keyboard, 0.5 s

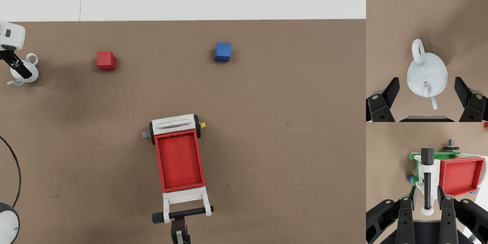R -6 581 -170, -7 91 41, -15 -41 90, 38. L -543 798 276, -15 98 -15, 69 0 -72, 88. Camera 873, 0 99 12, 100 0 0

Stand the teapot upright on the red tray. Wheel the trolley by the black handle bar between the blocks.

R> a3 f28 w13 x1 L> a4 f30 s5
